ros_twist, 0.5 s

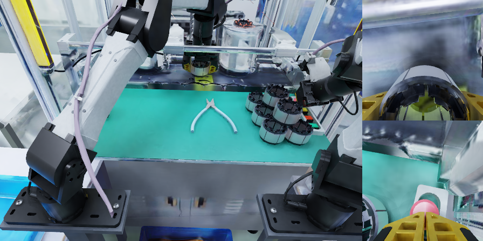R 341 -322 14, 68 6 -73, 16 -98 7, 0. L 488 -28 22, 27 -2 -96, -10 -100 -1, 59. Camera -208 29 376, 77 0 -64, 2 -100 2

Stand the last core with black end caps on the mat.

right_twist: {linear: {x: 0.000, y: 0.000, z: 0.001}, angular: {x: 0.00, y: 0.00, z: 0.00}}
right_gripper: {position: 0.000}
left_twist: {linear: {x: -0.001, y: 0.000, z: 0.002}, angular: {x: 0.00, y: -0.01, z: 0.00}}
left_gripper: {position: 0.018}
